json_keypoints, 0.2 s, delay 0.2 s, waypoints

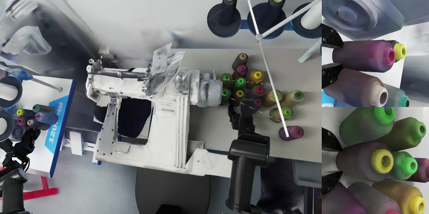R 499 -377 29, 62 1 -78, 2 -100 0, 36. L 357 727 24, 78 19 -59, 24 -97 0, 28. Camera 296 -195 1051, 19 18 -97, 5 -98 -17
{"right": {"points": [424.1, -379.2, 122.9, 498.0, -349.7, 28.9, 499.3, -405.2, 28.9]}, "left": {"points": [262.9, 704.2, 94.7, 362.5, 703.3, 23.6, 351.1, 750.4, 23.5]}}

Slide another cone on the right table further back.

{"right": {"points": [423.4, -379.9, 122.3, 497.6, -350.1, 28.6, 499.5, -404.8, 28.7]}, "left": {"points": [263.4, 703.6, 94.2, 362.8, 702.8, 22.6, 351.4, 749.6, 22.6]}}
